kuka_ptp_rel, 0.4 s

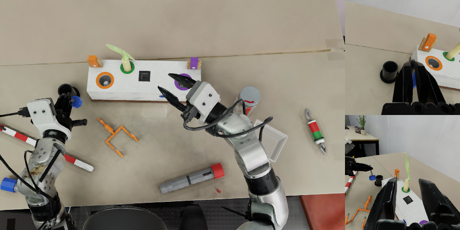R joints -38 -39 4 -18 43 36 29, 354 -40 244, 59 81 -5, 81 -58 9, 30. L joints -21 18 23 -32 -44 68 16, 361 204 133, 94 -2 -34, 6 -97 23, 6. Camera 79 -54 924, 29 0 -96, 1 -100 0

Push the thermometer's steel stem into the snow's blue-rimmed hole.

R: PTP_REL {A1 3.12, A2 4.21, A3 0.41, A4 6.87, A5 5.32, A6 -2.01, A7 8.98}
R: GRIP(40.6)
L: PTP_REL {A1 2.27, A2 0.09, A3 10.45, A4 -1.93, A5 -14.54, A6 6.80, A7 -8.74}
L: GRIP(0.0)
